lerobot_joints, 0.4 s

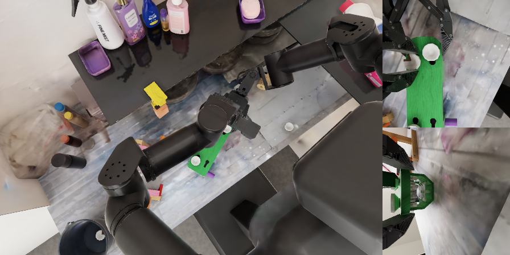R joints -62 -39 116 -68 146 33 -42, 284 -62 55, -35 74 -57, -91 -42 0, 84. L joints 117 160 78 -104 -29 26 -76, 296 -37 90, 0 0 -100, -42 91 0, 36. Camera 188 155 950, 18 -12 -98, -56 -83 0
{"right_j1.pos": -61.5, "right_j2.pos": -38.8, "right_j3.pos": 116.2, "right_j4.pos": -68.1, "right_j5.pos": 145.7, "right_j6.pos": 33.0, "right_j7.pos": -41.8, "right_grip.pos": 82, "left_j1.pos": 117.1, "left_j2.pos": 160.3, "left_j3.pos": 77.8, "left_j4.pos": -104.4, "left_j5.pos": -29.2, "left_j6.pos": 26.4, "left_j7.pos": -75.8, "left_grip.pos": 35}

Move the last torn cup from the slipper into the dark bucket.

{"right_j1.pos": -61.5, "right_j2.pos": -38.8, "right_j3.pos": 116.2, "right_j4.pos": -68.0, "right_j5.pos": 145.7, "right_j6.pos": 33.0, "right_j7.pos": -41.8, "right_grip.pos": 42, "left_j1.pos": 116.2, "left_j2.pos": 159.6, "left_j3.pos": 78.5, "left_j4.pos": -106.8, "left_j5.pos": -29.0, "left_j6.pos": 27.4, "left_j7.pos": -77.6, "left_grip.pos": 0}
